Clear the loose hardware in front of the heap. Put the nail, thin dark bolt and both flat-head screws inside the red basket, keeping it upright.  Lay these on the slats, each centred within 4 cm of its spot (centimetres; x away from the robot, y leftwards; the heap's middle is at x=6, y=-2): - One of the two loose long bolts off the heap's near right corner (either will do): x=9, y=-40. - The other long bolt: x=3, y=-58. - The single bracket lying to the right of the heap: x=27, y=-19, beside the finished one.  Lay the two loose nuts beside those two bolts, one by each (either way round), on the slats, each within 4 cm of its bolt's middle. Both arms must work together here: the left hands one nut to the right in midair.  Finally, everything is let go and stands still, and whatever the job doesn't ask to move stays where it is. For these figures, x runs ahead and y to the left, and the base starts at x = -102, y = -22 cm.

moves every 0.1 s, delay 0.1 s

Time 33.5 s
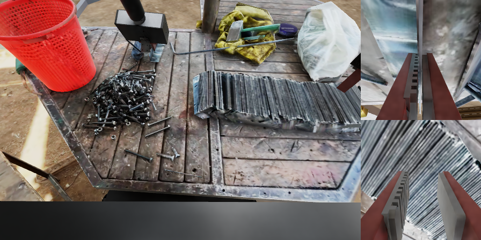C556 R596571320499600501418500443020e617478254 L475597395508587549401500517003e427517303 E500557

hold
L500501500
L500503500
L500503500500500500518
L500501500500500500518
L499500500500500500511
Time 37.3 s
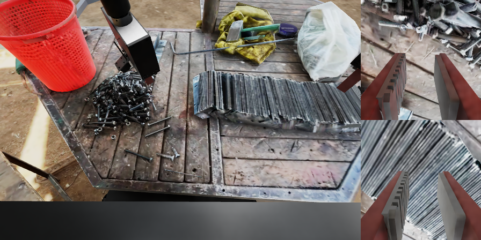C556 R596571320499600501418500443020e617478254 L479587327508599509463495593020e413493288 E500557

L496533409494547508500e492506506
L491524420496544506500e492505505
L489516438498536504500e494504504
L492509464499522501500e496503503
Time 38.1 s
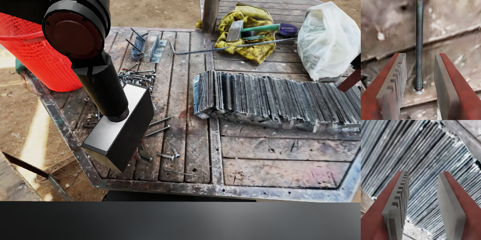C556 R596571320499600501418500443020e617478254 L475599290501600500534500594020e410496290 E500557

hold
L498501500
L497501501
L497501501500499500500
L498503500
L500504500
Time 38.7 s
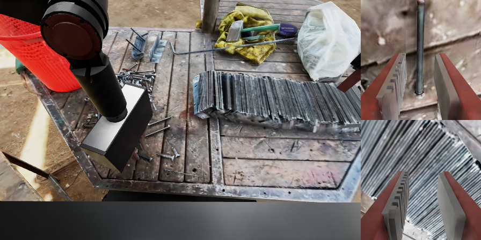C556 R596571320499600501418500443020e617478254 L474600290500600500533500594020e409496290 E500557

L500504500
L500503500
L500503500
L500504500
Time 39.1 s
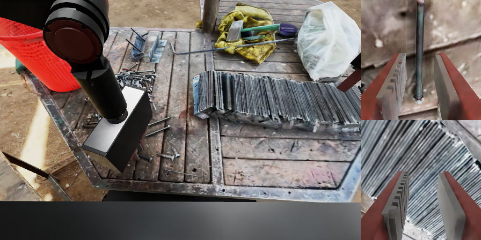C556 R596571320499600501418500443020e617478254 L474601290501600500533499594020e409496291 E500557

L500505500
L500504500
L500502500
L500502500
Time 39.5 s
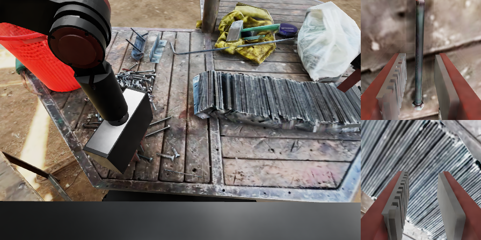C556 R596571320499600501418500443019e617478254 L474602290501600500533499594020e410497291 E500557

hold
hold
hold
hold
L500500500500500500480
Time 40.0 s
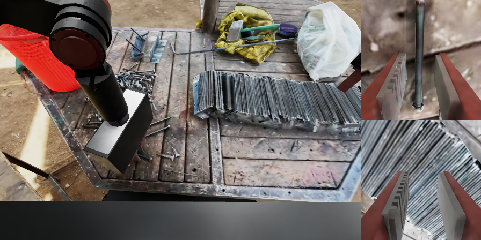C556 R596571320499600501418500443019e617478254 L474603290501600500533500594020e410497291 E500557

L500500500500500500480
L500500500500500500490
L500500500500500500493
L500500500500500500493
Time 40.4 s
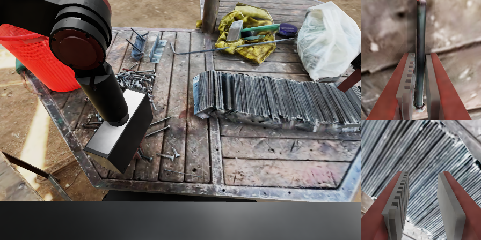C556 R596571320499600501418500443019e617478254 L474603290501600500533500594007e410497291 E500557

L500500500500500500493
L500498500
L500496500
L500491500
L500487500
L500492500
hold
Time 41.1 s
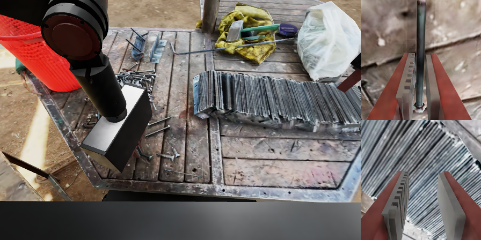C556 R596571320499600501418500443019e617478254 L474599290501600500533500594007e409496290 E500557

hold
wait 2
L499497507500498500493e499499499
L495488528502491501493e496495495
L488474553505483501493e492490490
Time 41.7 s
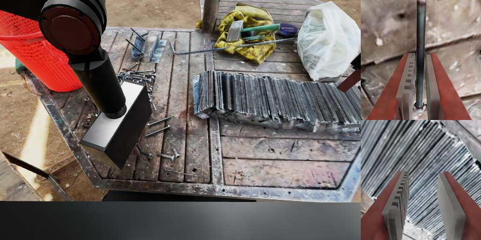C556 R596571320499600501418500443019e617478254 L473597296500600501527499596007e407494289 E500557

L480459571507477500493e488486485
L468445581508473499493e486484482
L454432584509470497493e483484479
L442421577510468495493e481484477
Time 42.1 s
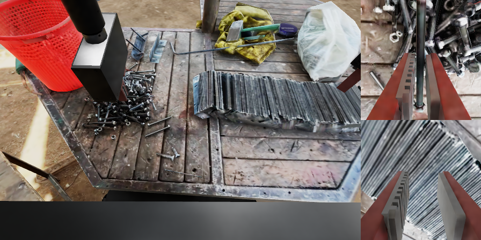C556 R596571320499600501418500443019e617478254 L459574330498599512488487598007e402489282 E500557

L433415564510469493493e481485476
L430414549510473491493e482487476
L432420533509477491493e483489478
L439433518508481491493e485492481
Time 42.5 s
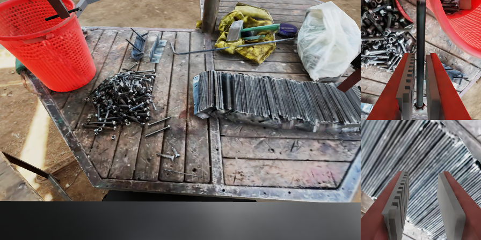C556 R596571320499600501418500443019e617478254 L433542350502597525451479585007e395483274 E500557

L453450508507486493493e488494485
L472472503504492496493e493497491
L490490501502497499493e498499497
L499498500
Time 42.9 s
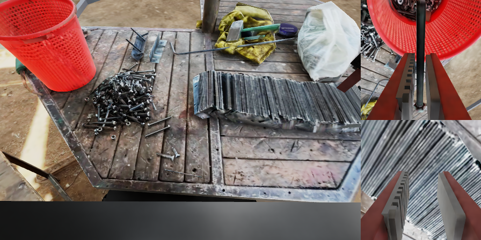C556 R596571320499600501418500443019e617478254 L416524354505594533436477573007e391481268 E500557

hold
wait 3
L498519508497499500493e501505510
L493568526490496499493e503516532
L486623536483492499493e507531553
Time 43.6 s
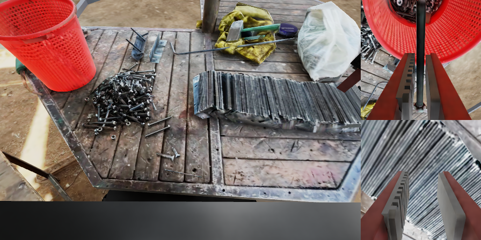C556 R596571320499600501418500443019e617478254 L415536359505596528433482572007e392485275 E500557

L481651527480489501493e508542560
L477642509482489502493e507544552
L482596497489493501493e504531532
L493539495495498501493e501513512
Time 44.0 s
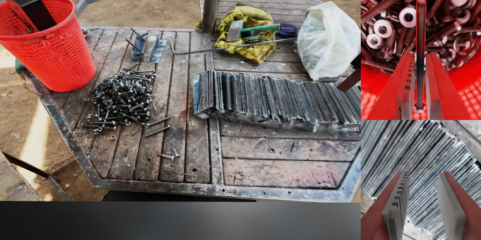C556 R596571320499600501417500444019e617478254 L407591365501600504424498565007e394498293 E500557

L499506499
hold
hold
hold
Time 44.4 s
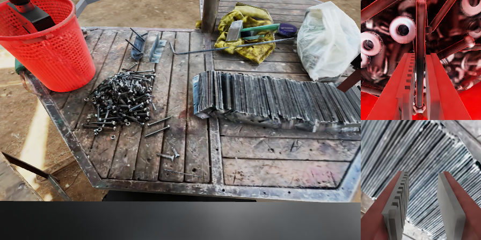C556 R596571320499600501418500443019e617478254 L407592365500600503424498565007e394501295 E500557

L500501500500500500514
L500500500500500500511
L500500500500500500506
hold
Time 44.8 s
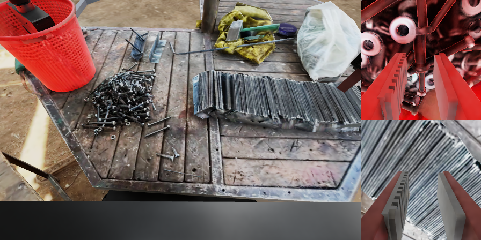C556 R596571320499600501418500443019e617478254 L407592365500600503424498565018e394501295 E500557

hold
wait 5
L500485503502500500500e500494495
L500447508508500500500e502480482
L500408508513500500500e504466466
